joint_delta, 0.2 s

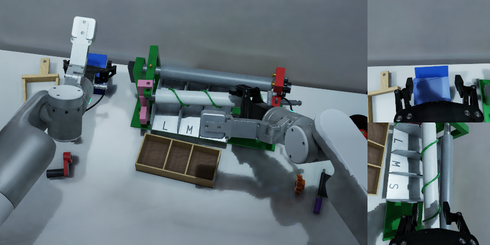R joints 70 26 -70 -68 -4 13 41, 653 -33 150, 58 50 -65, 70 10 70, 41. L joints -63 28 63 -53 -75 28 27, 740 285 96, 81 11 -57, 8 -99 -8, 70. Camera 103 -15 1043, 48 8 -87, 15 -99 0

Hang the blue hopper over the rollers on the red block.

R500500500500500500500499 L499499501504501499498501
